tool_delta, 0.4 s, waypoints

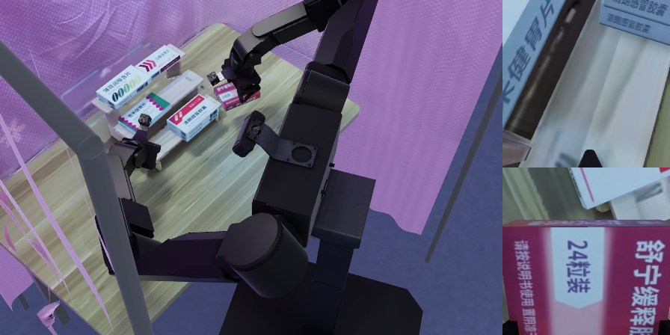R -39 1300 1246, -18 98 6, -47 -13 87, 67. L -279 1368 1081, 22 73 65, 95 0 -32, 0. Base. Camera 1423, 0 80 60, 100 0 0

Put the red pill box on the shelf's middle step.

R536518495496501483497 L491502501500498499500 B500500500
